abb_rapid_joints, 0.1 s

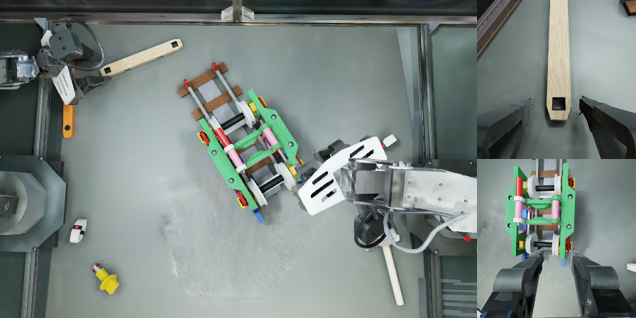R joints -5 -15 24 -13 62 -122, 72 -123 204, 21 30 -93, 55 -82 -14, 33. L joints 83 7 53 -85 36 134, 301 303 19, 28 -64 -71, -92 -39 -1, 45. Camera -4 0 845, 13 -1 -99, 1 -100 1
T_ROB_R: MoveAbsJ [-4.7,-15.4,24.4,-12.6,62.1,-122.1], vmax, fine, tool0;
T_ROB_R: g_MoveTo 32.8;
T_ROB_L: MoveAbsJ [83.2,7.1,53.5,-85.2,36.3,134.1], vmax, fine, tool0;
T_ROB_L: g_MoveTo 44.8;

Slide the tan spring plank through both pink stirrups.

T_ROB_R: g_MoveTo 34.1;
T_ROB_L: MoveAbsJ [82.7,8.0,53.4,-86.9,36.2,136.3], vmax, fine, tool0;
T_ROB_L: g_MoveTo 45.5;
